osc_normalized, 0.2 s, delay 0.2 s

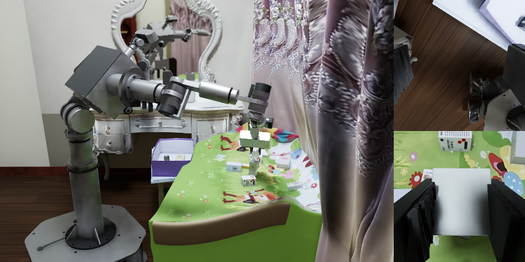R 548 -352 142, 50 40 -77, 63 -78 0, 32. L 351 451 212, -1 0 -100, 3 -100 0, 72. Camera -655 -1512 852, 55 76 -34, 81 -58 0

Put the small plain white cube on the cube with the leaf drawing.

[-0.004, 0.006, -0.061, 0.000, 0.000, 0.000, 0.15, 0.000, 0.000, 0.000, 0.000, 0.000, 0.000, -1.00]
